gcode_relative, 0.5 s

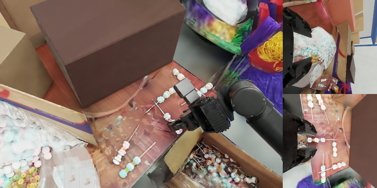R 375 -322 64, 37 10 -92, 27 -96 1, 45. L 263 434 265, 75 -32 -58, -40 -92 0, 82. Camera 142 -48 853, 43 -21 -88, -36 -93 4

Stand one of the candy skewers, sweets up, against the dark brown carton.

T1 G91 G1 X4.5 Y2.7 Z-32.4 A-0.4 B0.5 C0.6 S44.3
